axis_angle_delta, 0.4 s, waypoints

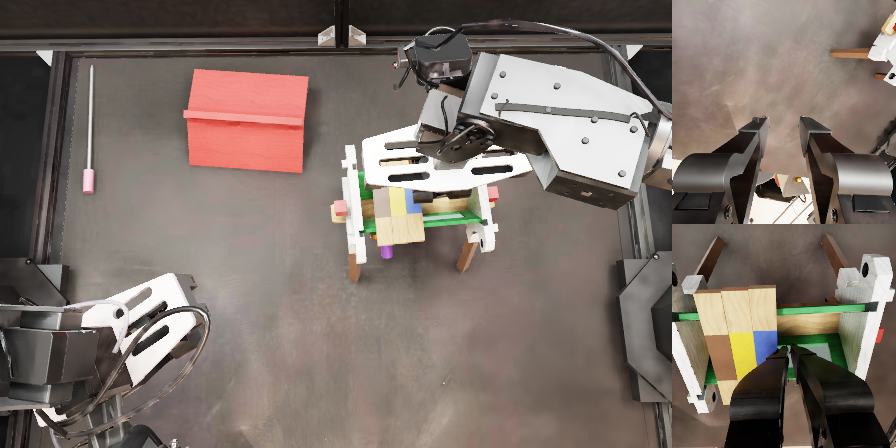R 150 -96 183, 0 -1 -100, 8 -100 1, 0. L -2 140 242, 0 -31 -95, 49 -83 27, 22. Camera 4 -1 705, 20 1 -98, -1 -100 -1

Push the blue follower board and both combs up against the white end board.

right position: -0.3 1.5 -0.1; rotation: 0.19 0.75 0.63 0.8
left position: 0.0 0.1 0.0; rotation: -0.74 0.65 0.14 0.5; gripper: 2.4
